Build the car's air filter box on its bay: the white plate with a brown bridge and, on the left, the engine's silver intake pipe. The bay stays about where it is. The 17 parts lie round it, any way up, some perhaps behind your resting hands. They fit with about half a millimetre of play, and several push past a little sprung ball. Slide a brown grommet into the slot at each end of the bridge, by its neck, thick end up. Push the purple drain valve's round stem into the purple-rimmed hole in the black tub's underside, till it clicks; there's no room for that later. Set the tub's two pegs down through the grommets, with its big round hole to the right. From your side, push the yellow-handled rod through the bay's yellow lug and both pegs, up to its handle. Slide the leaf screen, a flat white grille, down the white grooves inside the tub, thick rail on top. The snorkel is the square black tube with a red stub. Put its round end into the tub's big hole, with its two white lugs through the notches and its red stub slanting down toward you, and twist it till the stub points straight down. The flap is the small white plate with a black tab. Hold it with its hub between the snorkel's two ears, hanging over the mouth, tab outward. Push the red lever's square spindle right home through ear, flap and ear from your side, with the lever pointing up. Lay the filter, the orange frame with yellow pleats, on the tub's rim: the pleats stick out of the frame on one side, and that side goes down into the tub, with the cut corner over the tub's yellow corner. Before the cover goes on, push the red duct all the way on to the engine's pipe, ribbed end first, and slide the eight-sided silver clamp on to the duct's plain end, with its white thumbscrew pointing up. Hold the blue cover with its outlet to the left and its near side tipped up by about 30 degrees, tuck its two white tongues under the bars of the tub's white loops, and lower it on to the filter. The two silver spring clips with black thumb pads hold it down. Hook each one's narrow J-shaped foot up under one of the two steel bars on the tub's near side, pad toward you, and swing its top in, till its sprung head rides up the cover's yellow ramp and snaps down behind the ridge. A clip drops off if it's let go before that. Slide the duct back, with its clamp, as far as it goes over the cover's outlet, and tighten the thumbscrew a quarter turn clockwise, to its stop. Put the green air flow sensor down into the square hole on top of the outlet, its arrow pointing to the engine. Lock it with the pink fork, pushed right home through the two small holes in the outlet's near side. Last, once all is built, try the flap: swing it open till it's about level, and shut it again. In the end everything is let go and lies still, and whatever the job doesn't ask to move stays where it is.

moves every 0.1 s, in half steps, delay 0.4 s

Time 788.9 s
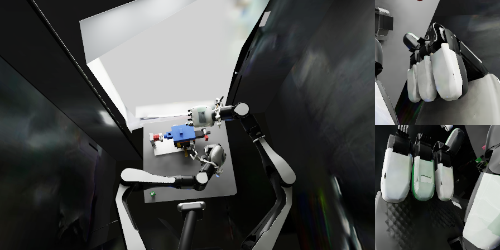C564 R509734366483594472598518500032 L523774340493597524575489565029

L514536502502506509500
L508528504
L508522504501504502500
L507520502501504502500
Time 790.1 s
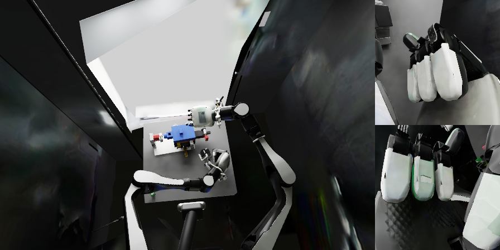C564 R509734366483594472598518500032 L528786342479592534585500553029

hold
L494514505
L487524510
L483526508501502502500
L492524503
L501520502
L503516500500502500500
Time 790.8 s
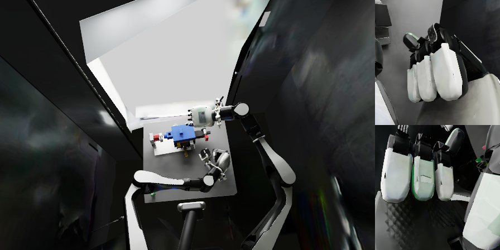C564 R509734366483594472598518500032 L528788342479592534586500552029

L500514503
L501516502
L498516504
L498512504
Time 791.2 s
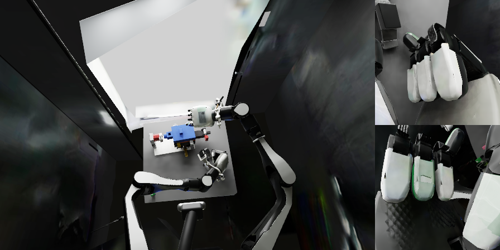C564 R509734366483594472598518500032 L527792343479591535586500551029

L498504501
L498500501
L498500501499498498473
L500500500499500498473
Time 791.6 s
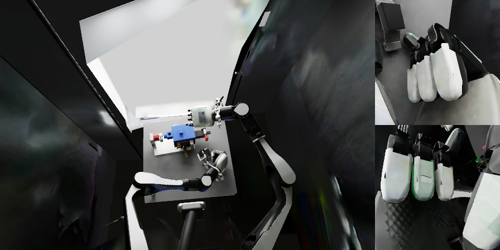C564 R509734366483594472598518500032 L527794344479591535586500550029

L500500500500500500486
L500502497500500500488
L500502497500500500488
L500500500500500500488
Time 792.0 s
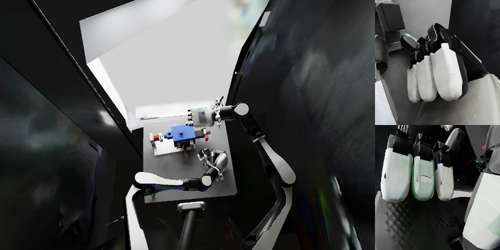C564 R509734366483594472598518500032 L527794344480591535586500550016

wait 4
L500488500501504502490
L502474499505510504490
L510482490506522505490
L516488488509528508490
L514496482509530508490
L514498479509532508490
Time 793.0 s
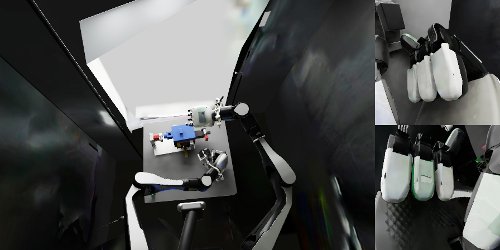C564 R509734366483594472598518500032 L527794344479591536587501549016

L509498476512532509490
L506496475513530510490
L499496476514528512490
L498496474514526509490
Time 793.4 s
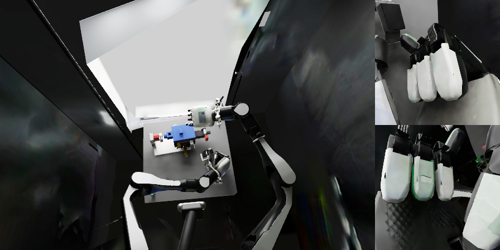C564 R509734366483594472598518500032 L531791341483587546596503529016

L490492477518524511490
L483490478520524513490
R504516482491494502500 L472486483522518513490
R512532463482490503500 L466480488525514513490
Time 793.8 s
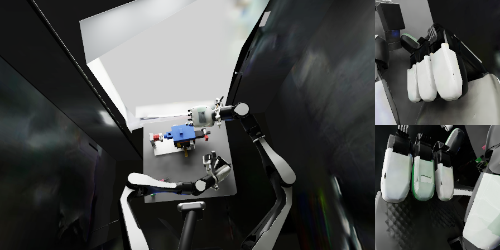C564 R509734366483594472598518500032 L532790336487580558599508510016

R515542451476488505493 L458476494526508515490
R520542450475488507493 L453472498529504515490
R519542448475486507500 L450466500530500513490
R516542448475486507500 L448462501530498513490
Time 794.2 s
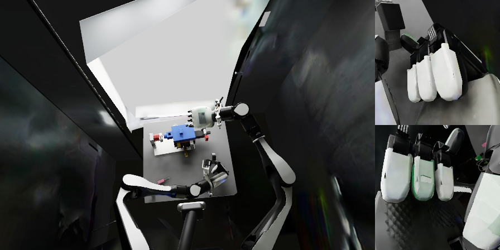C564 R509737362483592466598520503032 L528787333490569572599517498016

R510542450476486505500 L450460503528496511490
R505538456478488504500 L455462504524494509490
R501532464482490503500 L464468502520496507490
R497524472487492502500 L473474501516496505490
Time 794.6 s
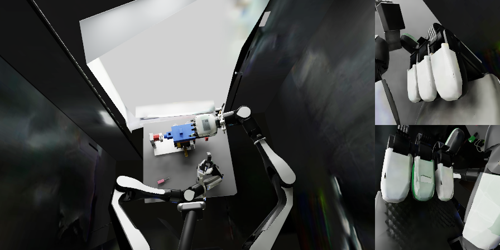C564 R512745352483584449597525509030 L520781333485551585596527501016

R498520477490494503500 L478478501514496505490
R498518481492494503500 L483482500511498504490
R499516486494496502500 L486484501510498503490
R498512487496498501500 L487486500507498502490
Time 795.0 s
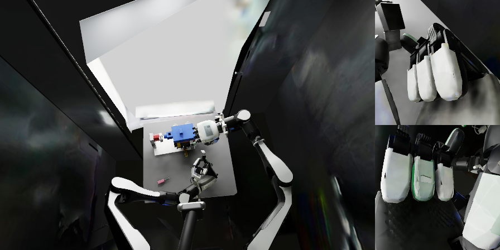C564 R513751346485578439595528512030 L514775333481539590595531507016

R497510490496498501500 L490488500507498502490
R499510488494496502500 L490488500507498502490
R499512488494496502500 L490488500507498502490
R500508493 L492490499
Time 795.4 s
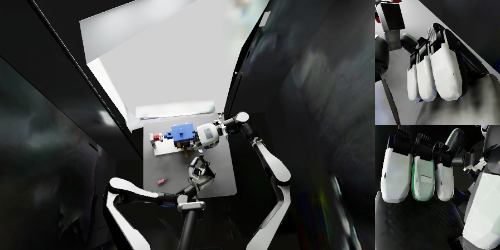C564 R512755342486574434594530514030 L510772333478531592594533511016

L497494500
R498498501 L500496500
L501496502
hold
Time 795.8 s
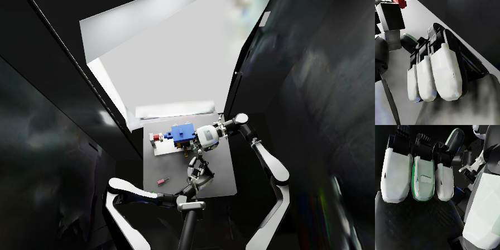C564 R512757340487572431594531515030 L509770333477528593593534513016

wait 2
R498510491501500502500
R496520485502500503500
R498518484
R502516486
R502512489
R502512489
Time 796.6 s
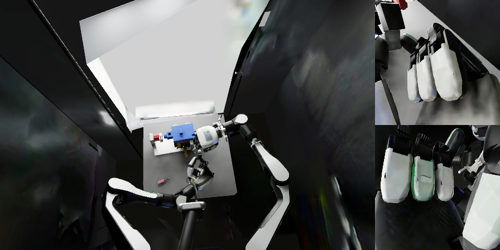C564 R511757339486572432593533515030 L509770333477527593593534513016

R500512490
R500510490
R500512490
R500508493
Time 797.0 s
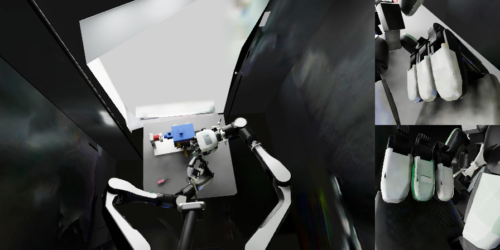C564 R511760336486572432593533516030 L509770333477527593593534513016

R500504497
hold
R501500502501500502472
R501500502501500502472
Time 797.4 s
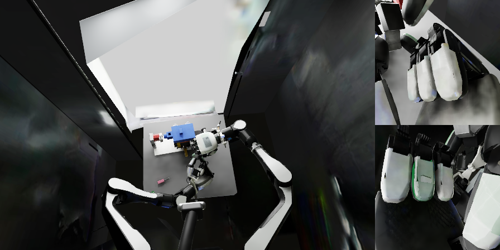C564 R511763334486572432593532516030 L509770333477527593593534513016

R500500500500502500485
R500498500500500500488
R500498500500500500488
R500500500500500500488
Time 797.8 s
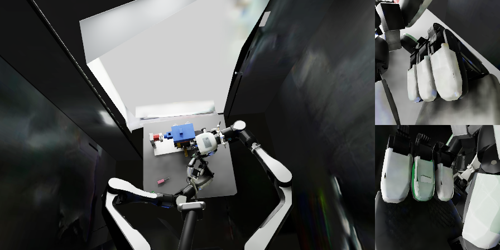C564 R511763334486572432593533516016 L508770334476527593593534514016

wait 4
L502500499500500500526
L500500500500500500526
L500500500500500500520
L500500500500500500512
L500500500500500500508
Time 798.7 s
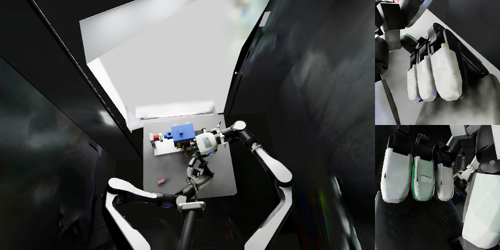C564 R511763334486572432593533516016 L508770334476527593593534514016

L500500500500500500507
L500500500500500500506
L500500500500500500505
hold
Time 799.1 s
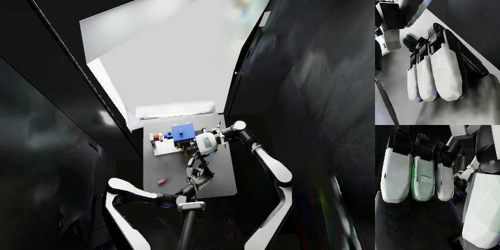C564 R511763334486572432593533516016 L509770333477527593593534513030

L504498485
L508496474
L511494469499502498500
L509500478
L508498481
